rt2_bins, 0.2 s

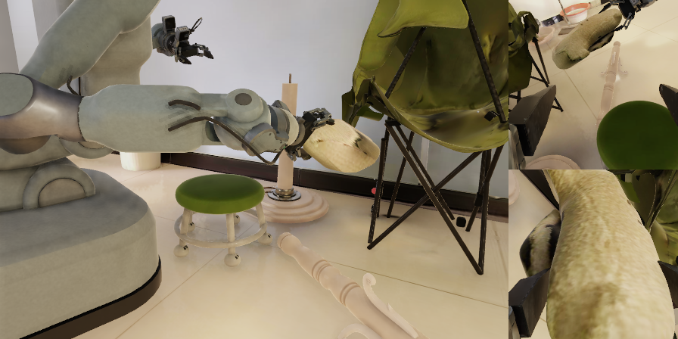R 327 -457 417, 95 18 -25, 31 -48 82, 84. L 366 100 583, -2 -96 -29, -97 8 -21, 84. Camera -324 -976 591, 62 72 -29, 76 -65 1

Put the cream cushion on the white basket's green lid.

0 125 150 116 129 129 141 143 128 128 128 128 128 128 45
